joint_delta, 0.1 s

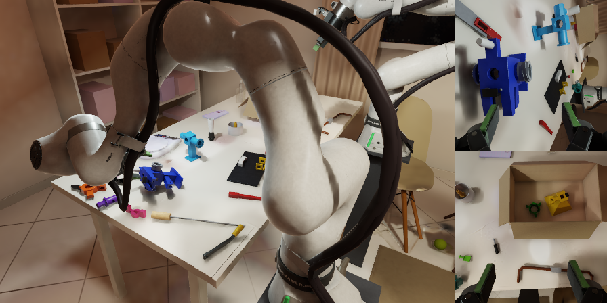R joints -4 -64 -6 -160 -3 126 -4, 348 -537 406, 50 -2 -87, -2 -100 1, 86. L joints -10 34 26 -108 -70 96 68, 587 403 141, -1 -85 -52, -24 -50 83, 76. Camera -104 936 642, 49 -73 -48, -83 -55 -1

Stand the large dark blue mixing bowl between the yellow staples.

L553593479599491422485501
